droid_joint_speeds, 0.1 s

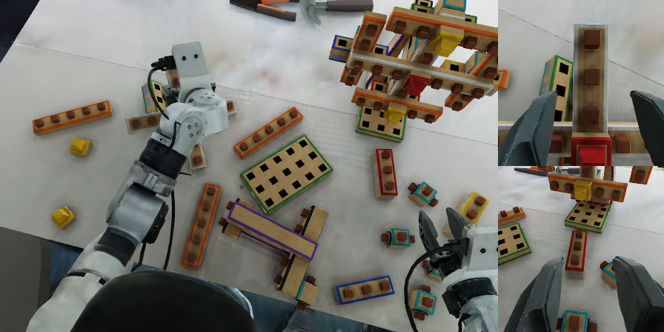R joints -33 -107 83 -15 96 -44 11, 296 -278 142, 90 29 -32, 30 -95 -1, 39. L joints -71 14 -11 42 -54 44 71, 453 187 98, 59 55 -59, 54 -81 -21, 56. Camera 90 -33 687, 37 9 -92, 24 -97 0

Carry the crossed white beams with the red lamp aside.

[0.00, 0.00, 0.00, 0.00, 0.00, 0.00, 0.00, 0.53, -0.11, 0.00, -0.06, 0.38, 0.11, -0.18, -0.28, 0.32]
